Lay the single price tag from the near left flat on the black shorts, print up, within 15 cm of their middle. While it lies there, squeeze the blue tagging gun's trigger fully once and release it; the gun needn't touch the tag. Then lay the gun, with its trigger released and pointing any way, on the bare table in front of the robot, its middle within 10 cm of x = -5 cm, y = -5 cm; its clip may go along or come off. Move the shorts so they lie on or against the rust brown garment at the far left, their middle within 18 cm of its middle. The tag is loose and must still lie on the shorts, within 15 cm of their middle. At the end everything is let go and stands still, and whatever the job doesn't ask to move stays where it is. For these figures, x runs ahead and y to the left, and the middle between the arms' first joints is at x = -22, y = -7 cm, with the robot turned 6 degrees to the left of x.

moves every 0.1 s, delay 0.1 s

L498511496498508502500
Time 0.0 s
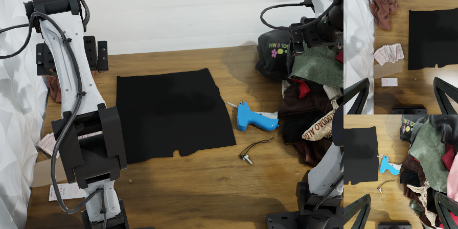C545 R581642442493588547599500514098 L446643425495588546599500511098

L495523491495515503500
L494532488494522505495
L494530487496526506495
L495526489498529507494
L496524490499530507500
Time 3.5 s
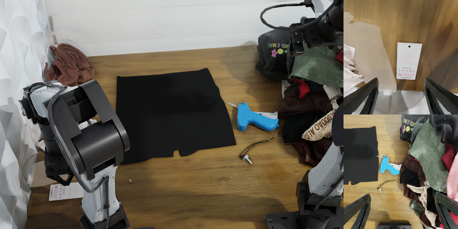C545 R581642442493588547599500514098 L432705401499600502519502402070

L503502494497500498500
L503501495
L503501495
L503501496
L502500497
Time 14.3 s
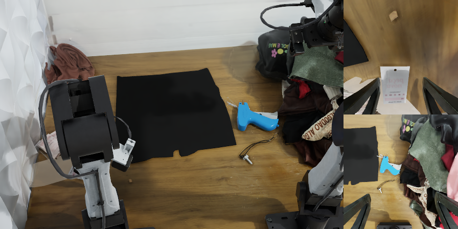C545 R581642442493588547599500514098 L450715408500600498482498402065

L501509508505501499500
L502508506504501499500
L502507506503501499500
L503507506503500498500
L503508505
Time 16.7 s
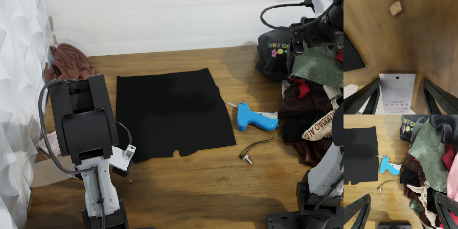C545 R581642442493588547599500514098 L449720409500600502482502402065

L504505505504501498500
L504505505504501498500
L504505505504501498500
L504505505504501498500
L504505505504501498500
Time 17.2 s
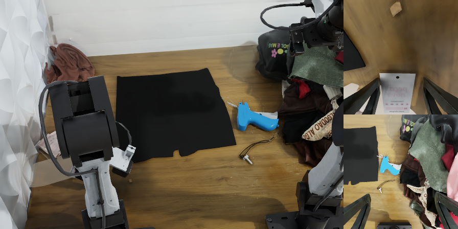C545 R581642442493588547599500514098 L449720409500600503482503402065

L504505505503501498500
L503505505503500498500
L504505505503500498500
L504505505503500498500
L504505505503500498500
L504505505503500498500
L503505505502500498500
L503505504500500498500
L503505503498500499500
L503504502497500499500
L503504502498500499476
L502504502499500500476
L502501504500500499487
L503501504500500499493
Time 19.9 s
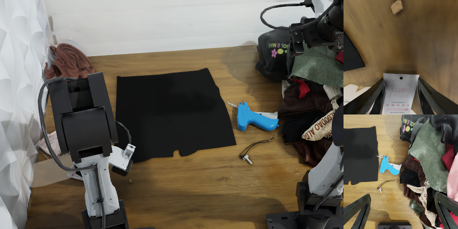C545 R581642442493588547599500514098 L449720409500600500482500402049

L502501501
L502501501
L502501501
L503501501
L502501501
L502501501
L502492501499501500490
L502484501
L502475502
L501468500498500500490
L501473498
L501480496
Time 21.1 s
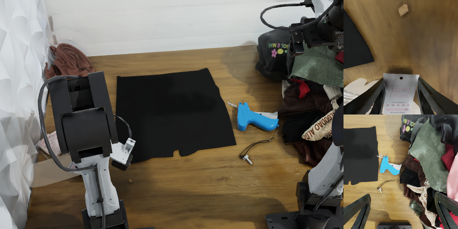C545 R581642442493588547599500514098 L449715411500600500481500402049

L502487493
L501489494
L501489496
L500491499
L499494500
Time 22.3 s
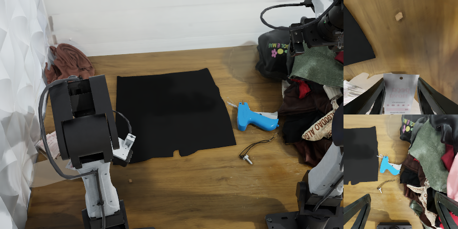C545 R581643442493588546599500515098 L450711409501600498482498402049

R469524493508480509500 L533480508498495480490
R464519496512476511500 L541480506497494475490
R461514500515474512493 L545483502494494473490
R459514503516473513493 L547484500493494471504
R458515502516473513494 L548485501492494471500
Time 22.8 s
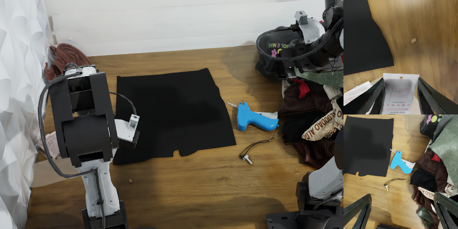C545 R571657437472585545592511537092 L461702414523597500487503401049

R458514501516473513500 L548485502493493470490
R458513501516473513500 L548487503493493470490
R458512500516473514500 L547488504494493470490
R458513499516472514495 L547489505494493470504
R458512498516472514495 L546489507495493470500
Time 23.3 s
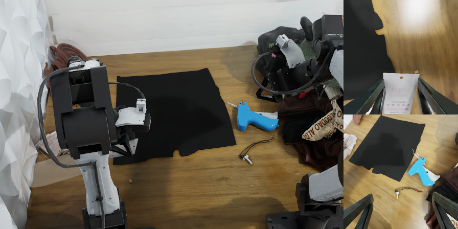C545 R558668435449575542577518561090 L474698416549587498494501400049

R459511498517473514495 L545489508495492470490
R459511497517473515500 L545489509495492470490
R460512496516473515500 L545490510495492470490
R460513496516473515500 L545492509495492470504
R460513496516473515495 L543492509495492470500
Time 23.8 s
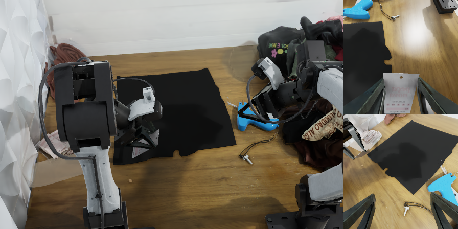C545 R545679432428562531553520583084 L489694419572569499501497400049

R460513495516473516495 L542491510496492470490
R461512495516474516495 L539490512496492471490
R462512494516474516500 L537490512496493472490
R473503496514481513500 L525492510497495479504
R475502497513482513500 L520492510498495481500
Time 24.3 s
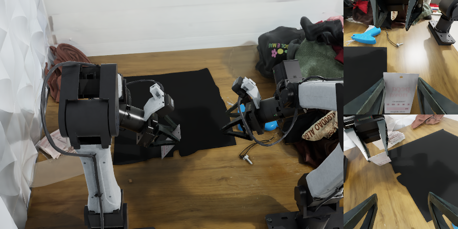C545 R531690429414549512523517596078 L503692421589546502507492401049

R477501496512483512500 L517493509499496483490
R476506493510482512500 L517495505498497484490
R483503493508487509500 L514494504500498487504
R486500494507489509494 L511492505501499489500
R487499494507490509494 L509491504502499490490
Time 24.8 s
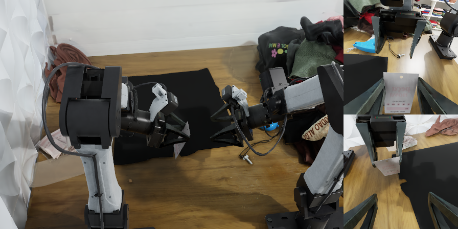C545 R524694428408540502506509599077 L508691423594535506511486402049

R487502493505490508500 L509491503503500490490
R488502493504490507500 L508493501502500491504
R490500493503491507500 L508492501503501491500
R490499494503491507500 L507492500503501492490
R490498495503492507500 L507492499503501492490
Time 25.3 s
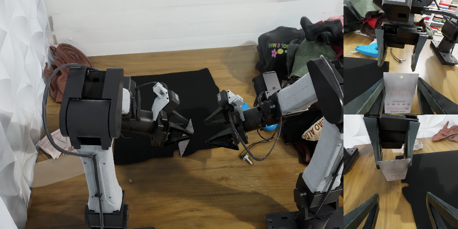C545 R520697427407536495496505600073 L511690425595529508513484402049

R490497496504492506500 L506493499503501492504
R492495497503494506500 L505493499503501493500
R494493498503495505500 L504493499503502494490
R496492499502496505500 L503494498504502495490
R496492499501496504500 L502494497504502496504
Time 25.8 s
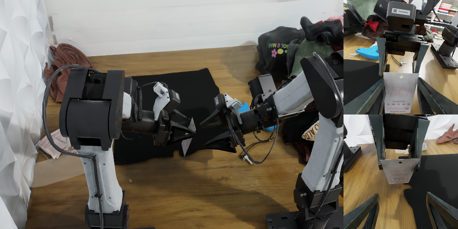C545 R519698426406534492492502600073 L512690426596526509514484402049

R496493499501497504500 L502495496504502496500
R496493499500497504500 L502496497503502497490
R497495498500497503500 L502497498502502498490
R498496499 L501498499501501499504
R499498499
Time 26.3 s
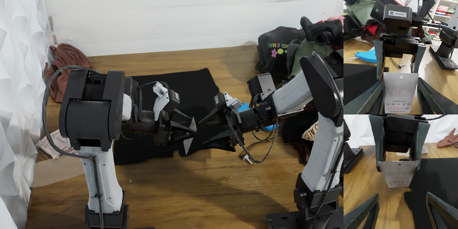C545 R518696426405531490490500599073 L512688425597523508511486402049

L500500500500500500490
R501501498
R501502499 L499501500500500500504
R501502499
L499501500500500500490
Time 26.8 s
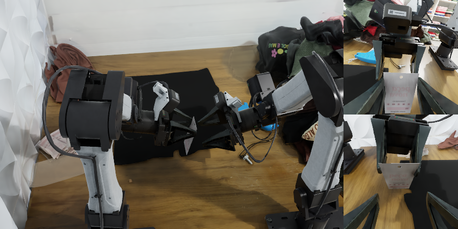C545 R518696426405530489489501599073 L512688425597522508511486402049

hold
L500501500500500500504
R494501498498500500500
R487502496497499500500 L500501500499500500490
R488502496497499500500
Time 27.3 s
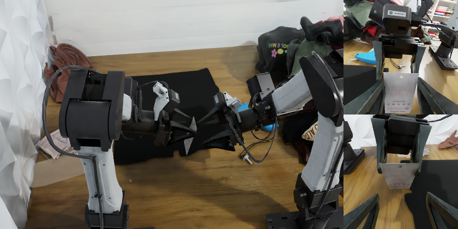C545 R516696425405530487487502599073 L512688425597522508511486402049

R488503497497500500500 L500501500499500500504
R489503498497501500500
R490504498 L500501500499500500490
R491505499
R493505502 L500501500499500500504
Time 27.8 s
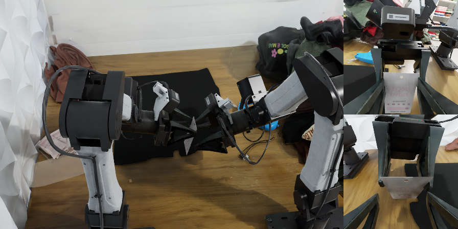C545 R511696423405528483484505599073 L512688425597522508511486402049

R493505503500503498500
R493506503501503498494 L500501500500500500490
R492506503501503498494
R493507503501503498500 L500501500500500500504
R496506503501503498500
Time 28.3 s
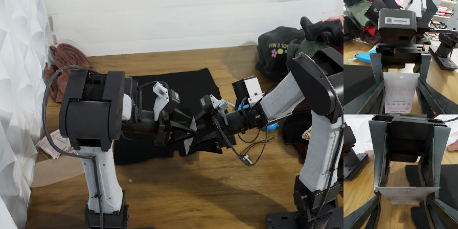C545 R509697422406528483483506598067 L512688424597522508511486402049

R498505504501504498500 L500501500500500500490
R500504504501504498500
R500504503501503498500 L500500500500500500504
R500504503501503498500
R500504503501503499500
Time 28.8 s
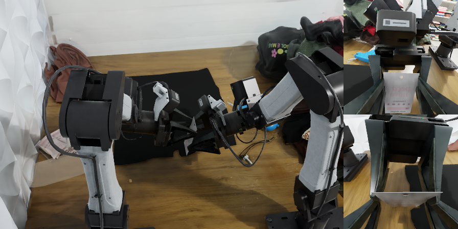C545 R508697423406528483484506599067 L512688424597522508511486402049

R501504502 L500500500500500500490
R500502502
R500501502 L500500500500500500504
hold
hold
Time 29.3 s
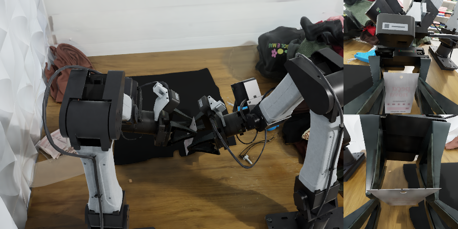C545 R508698423405529486487505599067 L512688424597522508511486402049

L500500500500500500490
hold
R500500499499500500475 L500500500500500500504
R500500499499500500475
R500500499500500500487
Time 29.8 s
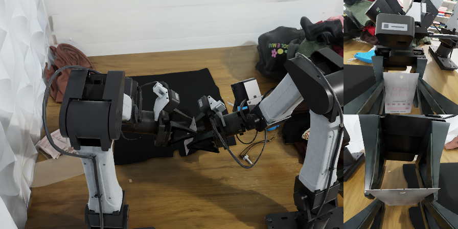C545 R508698423405529486487505599048 L512688425597522508511486402049

R500500500500500500495 L500500500500500500490
R500500500500500500495
R500500500500500500495 L500500500500500500504
R500500500500500500505
hold
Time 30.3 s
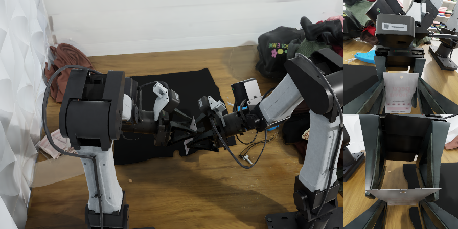C545 R508698423405529486487505599048 L512688425597522508511486402049

L500500500500500500490
hold
L500500500500500500522
L500500500500500500522
L500500500500500500515
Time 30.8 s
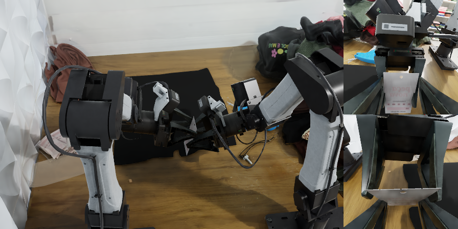C545 R508698423405529486487505599048 L512688425597522508511486402069

hold
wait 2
R503499500 L486497501497494503500
R505499500 L473495503495488506500
R507499502500499498500 L462492503493484509500
R508498502500499497500 L458490504493482511500
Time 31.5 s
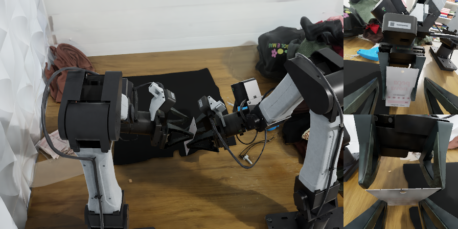C545 R508699423406529486487506599048 L508688425596524513517482403069

R508498508502499491500 L461496507492481513500
R506497514504499486500 L464501511491480513500
R506499519505499480500 L468507517490479514500
R508503518505500476500 L470511523488477514500
R510509515503500472500 L470513527488476515493
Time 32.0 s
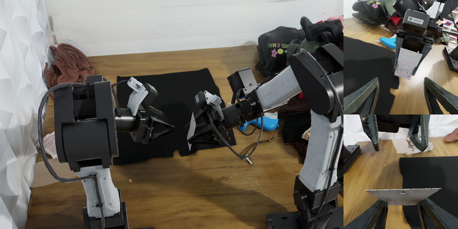C545 R509699430411545487487503599048 L494688428586539532543475413069

R512513513502500470500 L468512532490475515493
R512514513501499469500 L466510534491473516493
R513516513500499469500 L464508537493473516500
R514516513500499468500 L463507538493472516495
R515515513501500468500 L462507539493472516500
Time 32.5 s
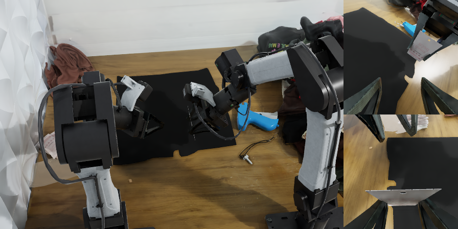C545 R511702438431572491489502599048 L485694437569557545568471433059

R515513513501500468500 L462508538492472516500
R516512514501500468500 L462510537492472516500
R516511515501500468500 L463509536492472516494
R517511515501500468500 L463509536493472516494
R518510514501500468500 L462507536493472517494
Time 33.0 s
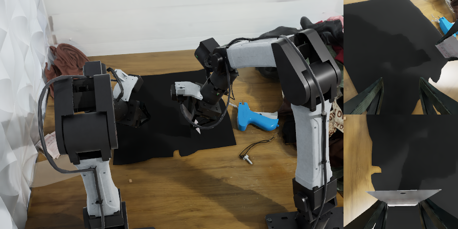C545 R511706447460592495489500599048 L475699447544573552588476459052

R519509514501500468500 L460507535493472517500
R520507513501501468500 L460507534493471517495
R521506513501501468500 L460508531492471516500
R521505513501502468500 L460509529491471516495
R521505512501502469500 L461508526491472516500
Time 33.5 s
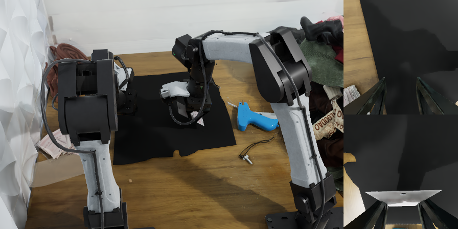C545 R513709456493600501488498599048 L465705459516585551599488488046

R521502506500502475500 L468503519494478513500
R521503503499501476500 L477499509497484510500
R520503503499501477500 L484497503499490507500
R516507505500501479500 L488495503500493506500
R515509501499501481500 L490494504501495505500
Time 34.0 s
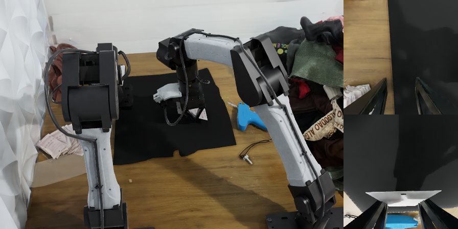C545 R515713462517598504489497599048 L459707462503589546600496503044

R516507498498501483500 L491494505502495505500
R514504498498500487500 L492493506502496504500
R512503498498500489500 L493494506502497504500
R511503497498500490500 L495494505502498502500
R509504498499500490500 L497497502
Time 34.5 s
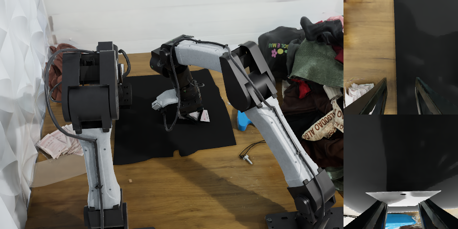C545 R516717463529596505489498599048 L457706463498588547600499506044

R509503496498500491500
R509500496498500492500
R509500495497500494500
R509500495497500495500
R508500495497500495500
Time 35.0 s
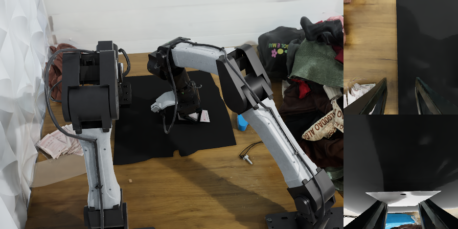C545 R516718463532594505489498599048 L457706463497588547600500507044

R508500495497500495500
R508500496497500495500
R507500496498500496500
R505500496498500497500
R503500497
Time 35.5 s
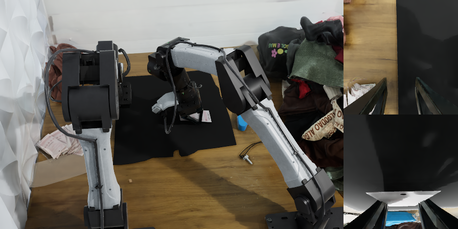C545 R518718462536593504489500599048 L457706463497588547600500507044

R501500498
hold
hold
hold
hold
R499500500500500501519
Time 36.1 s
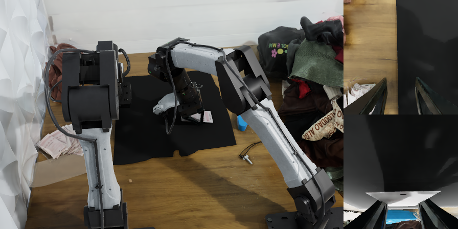C545 R519718462537593503489501599048 L457706463497588547600500507044

R499500500500500501519
R498501502501500501513
R497501503
R497501503
R498501503
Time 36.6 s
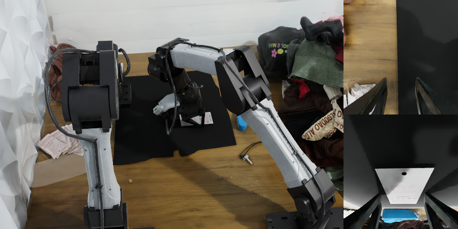C545 R519718461538592502489502599066 L457706463497588547600500507044

R498501503
R498501502
R499488502500500506500
R500476501500501511500
R506466500500502515500
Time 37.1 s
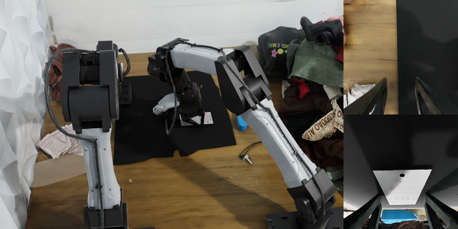C545 R519718461536593503489501599066 L457706463497588547600500507044

R513456500500504518500
R524458501501506516508
R532465502502508514508
R537475500502508511500
R538482499502509510507
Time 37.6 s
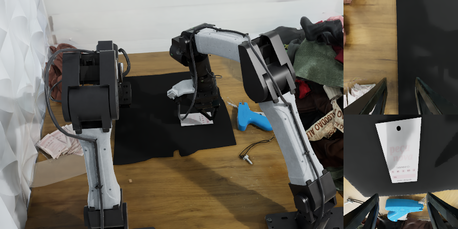C545 R529709461522597499499501600073 L457706463497588547600500507044

R537482500503509509507
R537480501504509510500
R525481503504505508500
R526481502504505508506
R528482501504506508506
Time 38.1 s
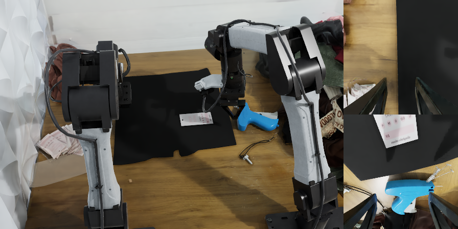C545 R546706461515599497514501599081 L457706463497588547600500507044

R534482498503507508500
R528482500503506507500
R524482501504505507507
R518485499503503506507
R516485497502502506500
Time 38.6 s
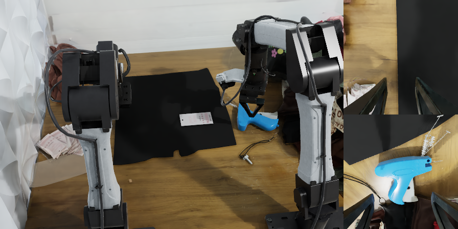C545 R559705461508600497525501597091 L457706463497588547600500507044

R513485498503502505500
R513485499503502505500
R510486498503501504500
R507486499503500504500
R507486498502500504500
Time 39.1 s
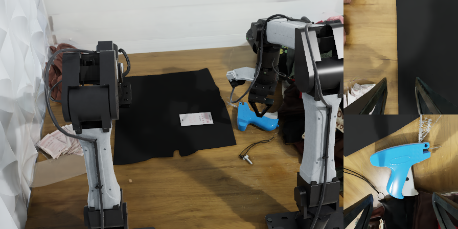C545 R564704461505600497530501595091 L457706463497588547600500507044

R507486498502500504500
R508486498502501503500
R505486497503500503500
R502486497502500502500
R499487497502499502500
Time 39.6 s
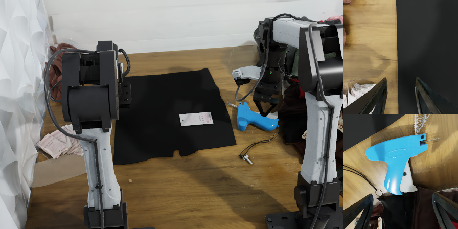C545 R567703461503600497532502595091 L457706463497588547600500507044

R499487498502499502500
R499487498502499502500
R499487498502499502500
R499488498
R500492498
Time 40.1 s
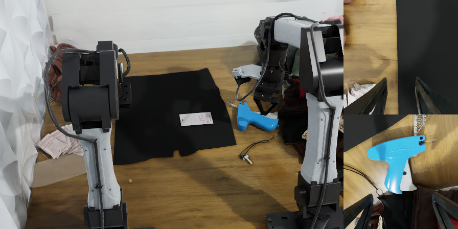C545 R567701461502600499531500595091 L457706463497588547600500507044

R501497498
hold
hold
hold
hold
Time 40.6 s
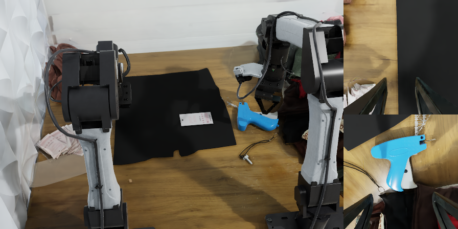C545 R567700460501600499531501595091 L457706463497588547600500507044

hold
R500507501
R500514501
R500520500
R500526499
R500528500
R500529502
R500529502
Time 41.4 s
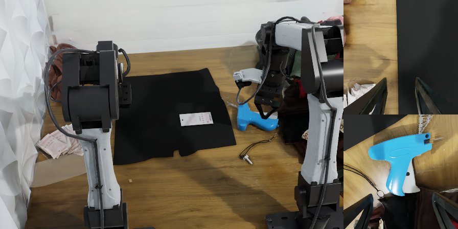C545 R567705459501600499531500595091 L457706463497588547600500507044

R500529501
R500527501
R500522501
R500520500
R500520499
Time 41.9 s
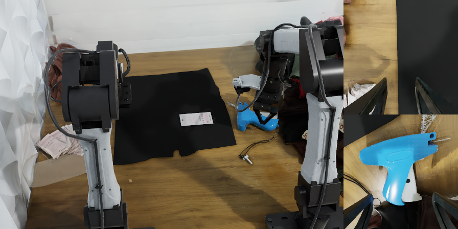C545 R567710460501600500531499595091 L457706463497588547600500507044

R500522498498501500500
R500523497
R500522497
R501519497
R501516498
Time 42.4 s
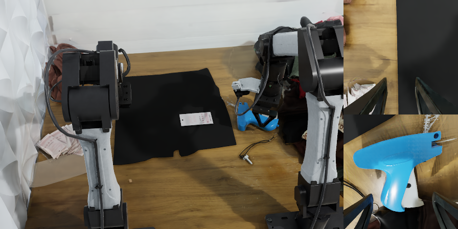C545 R567713460501600501531499595091 L457706463497588547600500507044

R501514497
R500514497
R500514496
R500512496
R500507498
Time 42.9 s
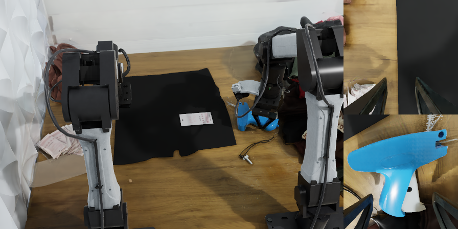C545 R567716459501600499531501595091 L457706463497588547600500507044

hold
hold
hold
R500499500500501500460
R500499500500501500460
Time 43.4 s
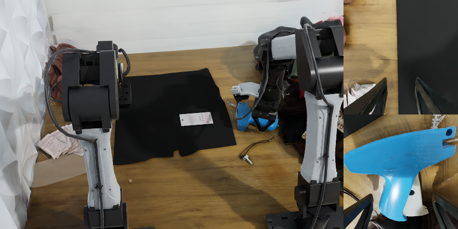C545 R567717459501600499531501595082 L457706463497588547600500507044

R500499500500500500467
R500499500500500500488
R500499500500500500490
R500499500500500500491
R500499500500500500491
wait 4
R500500500500500500535
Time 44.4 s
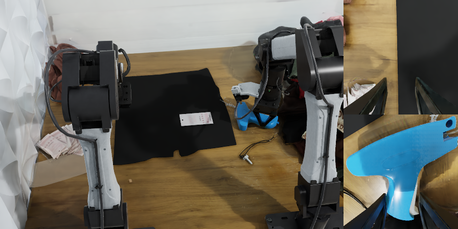C545 R567717459501600499532501595050 L457706463497588547600500507044

R500499500500500500535
R500499500500500500523
hold
hold
hold
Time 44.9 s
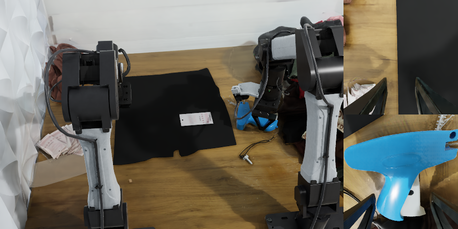C545 R567717459501600499532501595084 L457706463497588547600500507044

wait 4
R500487500
R500475500
R498470501501504500500
R496469500502509500500
R493477497501516500496
R491485495501521500500
